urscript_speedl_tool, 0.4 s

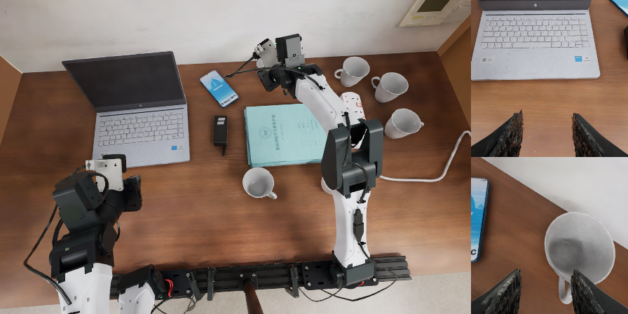R 98 678 560, -27 71 65, 82 -19 55, 41. L -273 616 175, -4 71 70, 100 -1 7, 42. Camera 789, -1 93 36, 100 1 0

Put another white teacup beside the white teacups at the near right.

speedl(in_tool([-0.006, 0.000, 0.052, 0.00, 0.01, 0.00]), a=5) # right
rq_move(138) # right
speedl(in_tool([0.000, 0.000, 0.000, 0.00, 0.00, 0.00]), a=5) # left
rq_move(136) # left
